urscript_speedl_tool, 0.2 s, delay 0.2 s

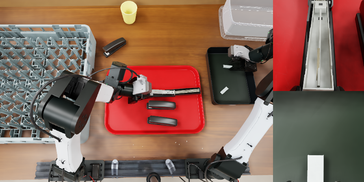R 425 762 365, -48 87 3, 12 3 99, 33. L 57 770 237, 89 46 0, 1 -1 -100, 29. Camera 785, 0 95 31, 100 0 0

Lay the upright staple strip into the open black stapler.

speedl(in_tool([-0.001, -0.002, -0.001, 0.00, 0.00, 0.00]), a=5) # right
rq_move(169) # right
speedl(in_tool([0.000, 0.000, 0.000, 0.00, 0.00, 0.00]), a=5) # left
rq_move(255) # left
